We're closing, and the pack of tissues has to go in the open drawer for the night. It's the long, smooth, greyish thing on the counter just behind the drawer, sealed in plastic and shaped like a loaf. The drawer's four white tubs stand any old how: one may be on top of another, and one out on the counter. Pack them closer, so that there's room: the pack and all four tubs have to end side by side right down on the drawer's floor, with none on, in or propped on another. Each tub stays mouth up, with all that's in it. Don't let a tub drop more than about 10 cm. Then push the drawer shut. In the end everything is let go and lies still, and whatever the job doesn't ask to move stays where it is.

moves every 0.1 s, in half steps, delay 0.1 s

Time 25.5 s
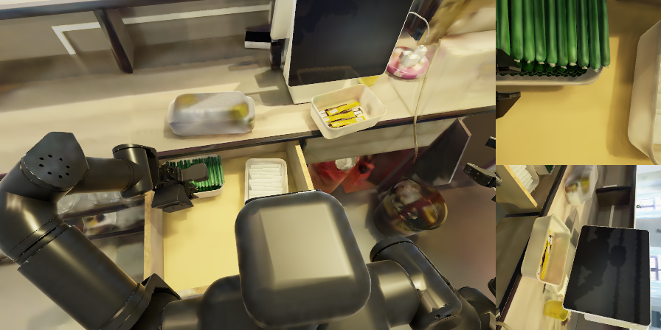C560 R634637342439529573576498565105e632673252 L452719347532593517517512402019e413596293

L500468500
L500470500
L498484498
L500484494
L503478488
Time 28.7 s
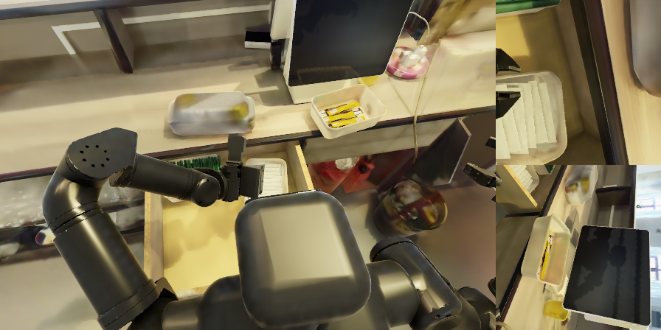C560 R634637342439529573576498565105e632673252 L498706362517579559598490486019e425606307

L506516472488482501500e509516511
L503510482492490500500e506510506
L504504492e502504502
hold
hold
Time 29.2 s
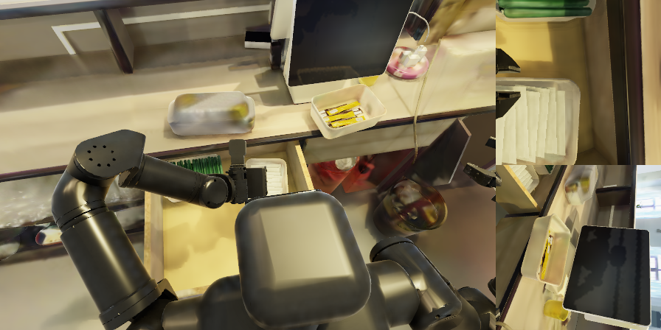C560 R634637342439529573576498565105e632673252 L498708357509584553600490499019e427609309

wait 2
L502508500
L502518500
L500526502
L498528502
L498526500
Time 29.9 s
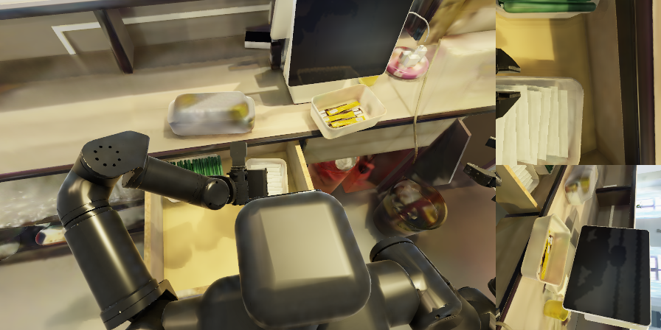C560 R634637342439529573576498565105e632673252 L498712357509584553600490499019e428611310

L498518500
L498516502
L500516502
L500518502
L500516502e494522502
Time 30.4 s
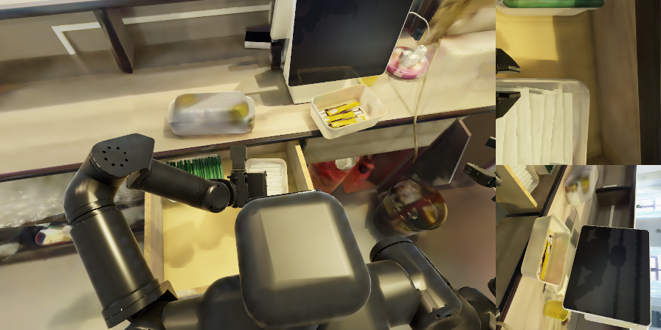C560 R634637342439529573576498565105e632673252 L498717357509584553600490499019e429615311

L498514502e492522500
L498508500500500500481
L500502502502502500481
L500500502502500500490
hold
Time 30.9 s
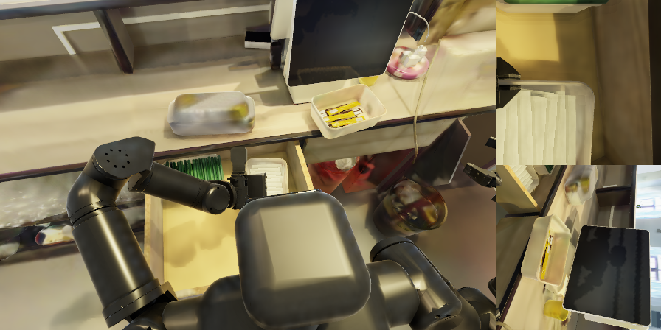C560 R634637342439529573576498565105e632673252 L498719357509584553600490498004e428617311

hold
hold
L498488500
L498476500
L500478502
L500476502
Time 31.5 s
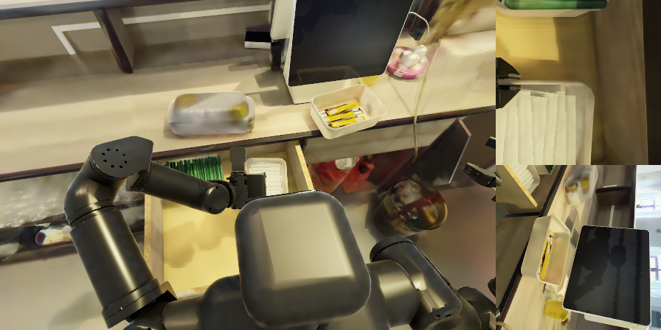C560 R634637342439529573576498565105e632673252 L497717357508584553600491499004e427616311

L494472498
L496474500
L502486502
L502494500
L502496500
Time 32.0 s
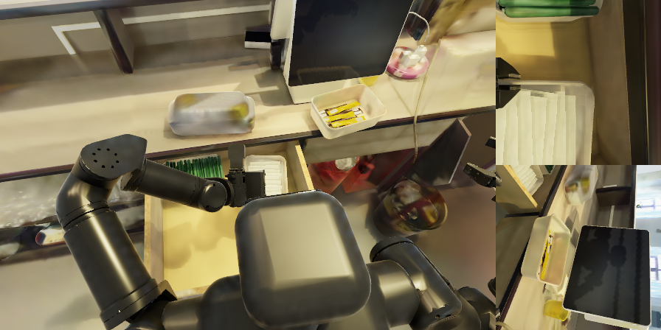C560 R634637342439529573576498565105e632673252 L497713357509584554600491498004e426614309

L502496500
L502496500
L502496500
L502496502
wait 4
L492492494500496500497
L487484487500492500497
L489480483500490500497
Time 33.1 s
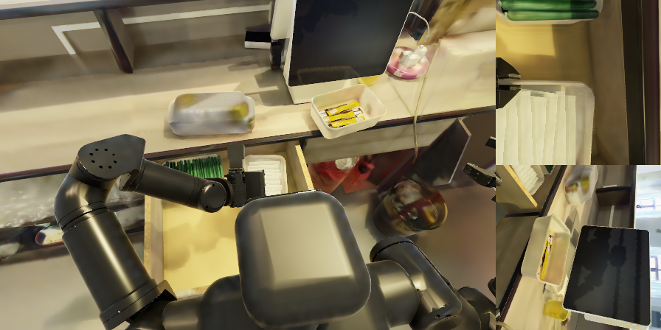C560 R634637342439529573576498565105e632673252 L495712356507584554600491500004e425613309

L495486488500494500497
L495486486500494500497
L489482485500492500497
L489478483500492498497
L487478483500492498497
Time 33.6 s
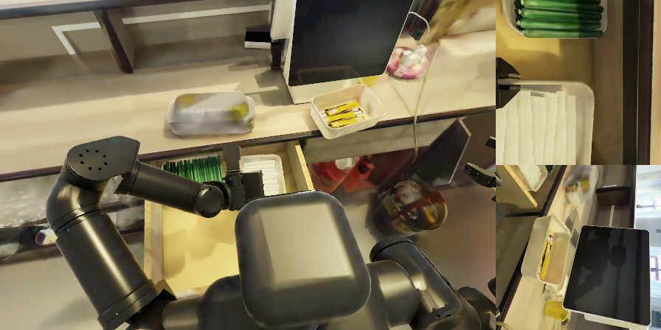C560 R634637342439529573576498565105e632673252 L493708352503584554599491508004e422611307

L493488488
L493488488500496500497
L489484485500494500497
L489480483500494498497
L489480483500494498497
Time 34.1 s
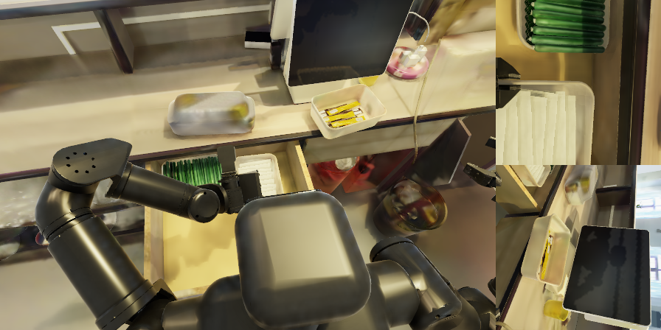C560 R634637342439529573576498565105e632673252 L490703349501584554599491513004e419610304

L491486487
L491486487
L487484485
L483482483
L483484481
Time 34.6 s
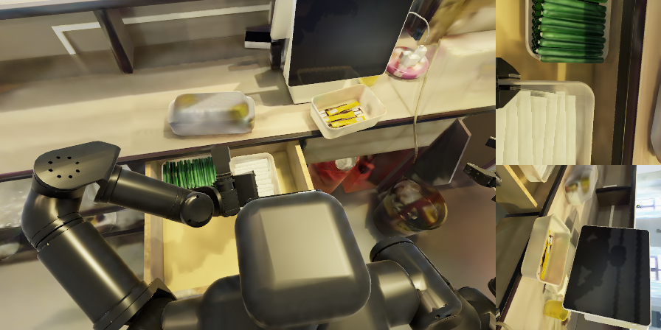C560 R634637342439529573576498565105e632673252 L487699345500584554598490515004e415607301

L491492489
L489492489500504502497
L483488485500510502497
L481486483500512500497
L479486483500512500497
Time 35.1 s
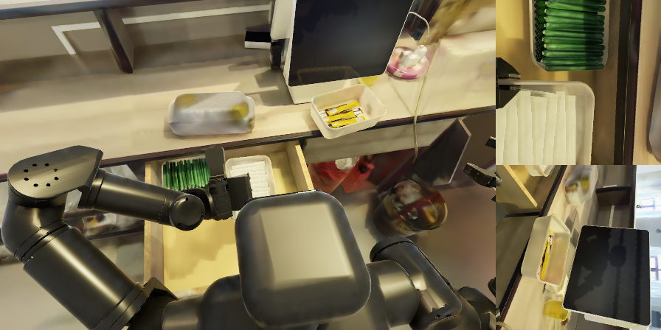C560 R634637342439529573576498565105e632673252 L483696342502584554599491511004e410604295

L483490485500510500497
L483492487500516500497
L481492485500524502497
L477494487500520502497
L477496487500526500497
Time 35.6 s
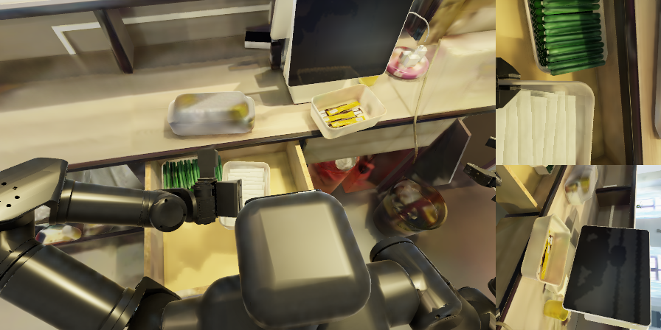C560 R634637342439529573576498565105e632673252 L479693338510584553599491496004e403601284

L477496485500532500497
L473498488500530502497
L477498491500530502497
L479500491500530502497
L480502493502530502497
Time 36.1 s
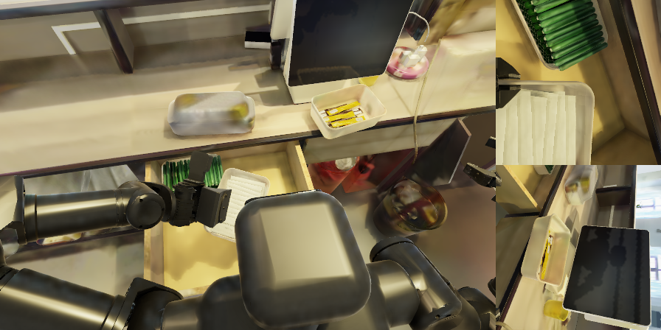C560 R634637342439529573576498565105e632673252 L474692334525584547594491467004e397599272

L481504491500530502497
L483504489500530502497
L483504489500528500497
L483504487500528500497
L483506485500532502497
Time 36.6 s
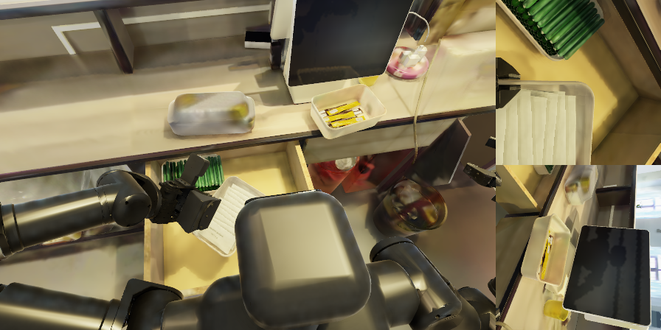C560 R634637342439529573576498565105e632673252 L471692331537584539580491441004e394600265

L483508483500534502497
L483508483500532502497
L483510483498532500497
L483512481498532500497
L481514481500532502497
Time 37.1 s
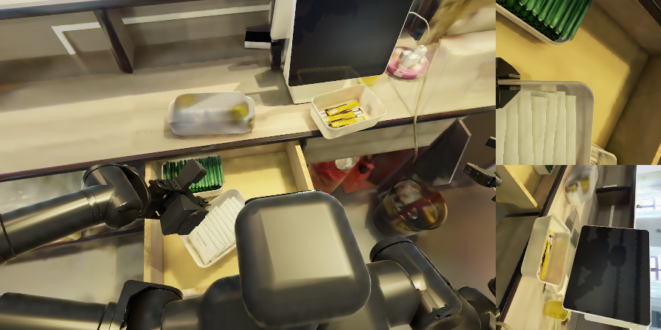C560 R634637342439529573576498565105e632673252 L468694326547585525558492419004e392602261

L483516479500530502497
L483516479498528500497
L487514483498520500497
L489518487500516500497
L489520485500516500497
